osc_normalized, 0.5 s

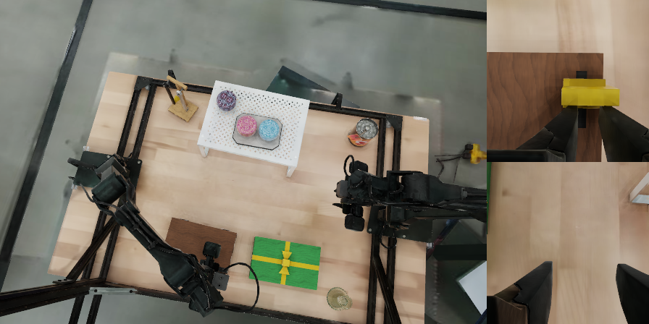R -1 -244 218, 0 46 -89, 100 0 0, 33. L -274 73 88, -2 -31 -95, -100 7 0, 11. Camera -198 -5 1147, 27 4 -96, 16 -99 0

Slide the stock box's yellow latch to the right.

[0.000, 0.000, 0.000, -0.002, -0.002, -0.002, 0.15, -0.007, -0.038, -0.001, 0.000, 0.000, 0.000, 0.75]
